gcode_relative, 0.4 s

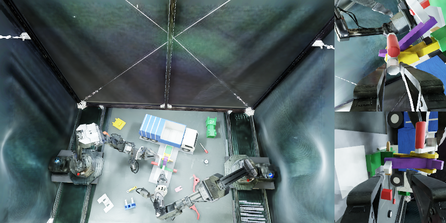R -34 7 80, 95 2 -31, 31 -10 94, 32. L 54 36 135, -25 -97 -1, 47 -11 -87, 20. Camera -218 11 1257, 44 -2 -90, 3 -100 3

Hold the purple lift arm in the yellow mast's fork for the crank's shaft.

T1 G91 G1 X-7.9 Y0.1 Z2.3 A0.0 B0.0 C0.0 S32.4
T2 G91 G1 X0.9 Y0.3 Z-0.1 A-2.1 B-7.9 C0.4 S0.0
